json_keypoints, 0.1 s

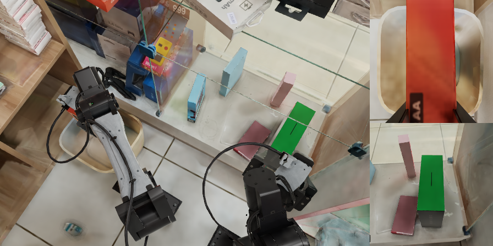R 193 -114 317, 85 0 -53, -1 -100 -1, 98. L 88 380 187, 0 41 -91, 100 4 2, 30. Camera -73 -11 1065, 30 18 -94, 51 -86 0
{"right": {"points": [91.6, -114.2, 380.6, 193.7, -55.3, 317.3, 192.8, -173.5, 316.4]}, "left": {"points": [88.1, 331.0, 296.5, 113.3, 381.1, 187.5, 63.3, 379.2, 186.5]}}

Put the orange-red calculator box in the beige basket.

{"right": {"points": [91.6, -114.2, 380.7, 193.7, -55.3, 317.5, 192.8, -173.5, 316.5]}, "left": {"points": [86.0, 329.7, 293.0, 102.4, 380.4, 183.9, 64.8, 379.1, 184.1]}}
